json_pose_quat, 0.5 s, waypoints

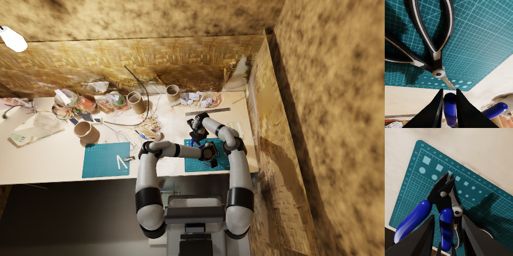R 441 -22 83, -10 11 -99, 50 -85 -14, 31. L 381 -52 72, 28 30 -91, -44 88 15, 14. Camera -12 -2 1251, 42 1 -91, -2 -100 -2
{"right": {"position": [0.441, -0.022, 0.083], "rotation": [0.065, -0.961, -0.265, 0.035], "gripper": 0.031}, "left": {"position": [0.381, -0.052, 0.072], "rotation": [0.171, -0.211, 0.955, 0.118], "gripper": 0.014}}

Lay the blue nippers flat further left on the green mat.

{"right": {"position": [0.454, -0.044, 0.114], "rotation": [0.068, -0.961, -0.264, 0.037], "gripper": 0.032}, "left": {"position": [0.368, -0.027, 0.065], "rotation": [0.168, -0.210, 0.956, 0.114], "gripper": 0.000}}
